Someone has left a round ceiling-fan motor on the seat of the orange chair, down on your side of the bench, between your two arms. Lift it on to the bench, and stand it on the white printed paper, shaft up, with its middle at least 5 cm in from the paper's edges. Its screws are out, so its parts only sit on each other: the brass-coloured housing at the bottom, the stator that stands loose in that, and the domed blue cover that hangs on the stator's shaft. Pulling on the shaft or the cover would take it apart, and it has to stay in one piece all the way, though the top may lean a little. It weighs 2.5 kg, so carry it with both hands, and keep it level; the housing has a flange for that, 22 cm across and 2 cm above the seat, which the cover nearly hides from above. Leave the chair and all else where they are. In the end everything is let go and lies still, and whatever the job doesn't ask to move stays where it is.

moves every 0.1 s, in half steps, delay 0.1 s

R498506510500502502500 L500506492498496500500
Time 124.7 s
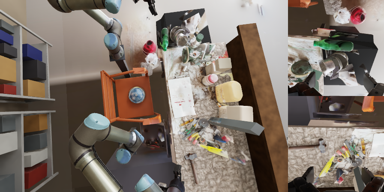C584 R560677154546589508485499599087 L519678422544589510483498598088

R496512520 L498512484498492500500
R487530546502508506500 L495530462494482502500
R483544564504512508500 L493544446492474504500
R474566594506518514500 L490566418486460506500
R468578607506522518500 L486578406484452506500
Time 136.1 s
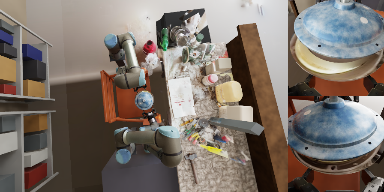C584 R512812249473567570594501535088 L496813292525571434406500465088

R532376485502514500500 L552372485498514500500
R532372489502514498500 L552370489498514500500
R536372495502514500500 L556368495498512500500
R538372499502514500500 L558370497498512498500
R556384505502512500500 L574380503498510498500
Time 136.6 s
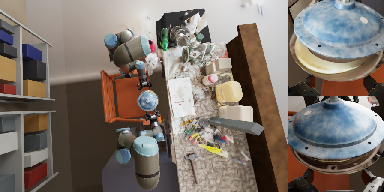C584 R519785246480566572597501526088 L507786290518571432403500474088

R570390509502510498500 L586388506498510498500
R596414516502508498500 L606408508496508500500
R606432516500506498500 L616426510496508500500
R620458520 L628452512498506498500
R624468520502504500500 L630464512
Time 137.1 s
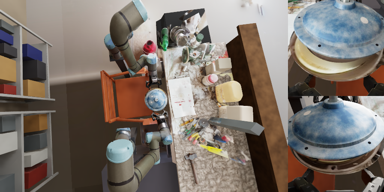C584 R538765248486566573598500519088 L529766293513571431402499481088

R628484520 L632478512
R628488522 L630486512
R630496522 L630494512
R630498522 L630498514
R628504520500500500500 L628504512
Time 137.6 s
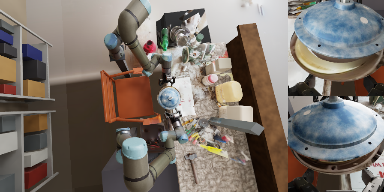C584 R564763251487566574598500517088 L556763296513571431402500481088

R626506520498500500500 L624506512
R612516518492500498500 L610514510502502500500
R600520516488500498500 L598516510504502500500
R572528511488500498500 L570526505
R554530509492500498500 L552530503502502500500
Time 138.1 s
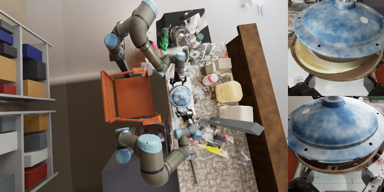C584 R592767255488571570598500517088 L584766300513572432402500482088

R528532507 L526532498
R518528504498500498500 L516528496
R506520504 L504522496
R504516504 L502514494
R504506500 L500504498
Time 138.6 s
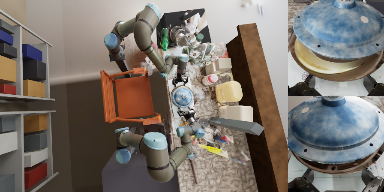C584 R598774255488573567599500517088 L589774301512573433402500482088

R504502496 L500500502
R504496492 L500496506
R504496490 L498496510
R502496488 L498496510
R502498488 L498494510
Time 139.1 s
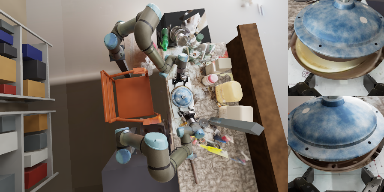C584 R598775254488573567598500517087 L589775302512573433402500482088

R500498494 L500494506
L500496504
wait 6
R502498494 L500500506
R502498488 L498498510
R504488476 L496490522
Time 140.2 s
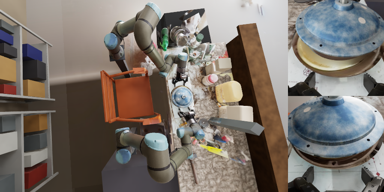C584 R599774253488573567598500517087 L589774304512573433402500483088

R507480468 L493480530
R509454456 L493456544
R509436450 L491436548
R511422454 L491424544
R511424464 L493426536
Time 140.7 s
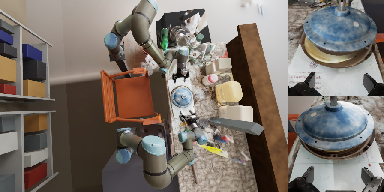C584 R599767245488573568598500517087 L588767311512573433402500483088

R508444478 L496446522
R504460486 L498462514
R502484494 L498486504
R502492496 L500494502
hold
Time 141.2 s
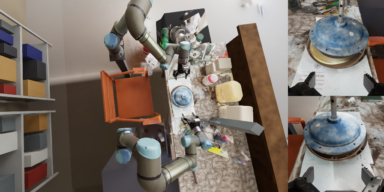C584 R600756240488573568598500517087 L587755316512573433402500483088

hold
hold
hold
hold
hold
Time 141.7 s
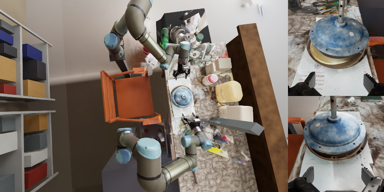C584 R601756240488573568598500517087 L587755316512573433402500483088

hold
hold
hold
hold
hold
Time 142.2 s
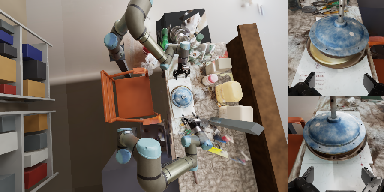C584 R601756240488573568598500517087 L587755316512573433402500483088

hold
hold
hold
hold
hold
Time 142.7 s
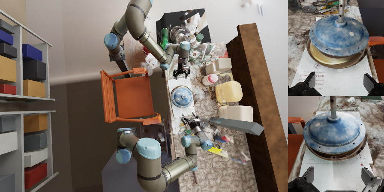C584 R601756240488573568598500517087 L587755316512573433402500483088

done
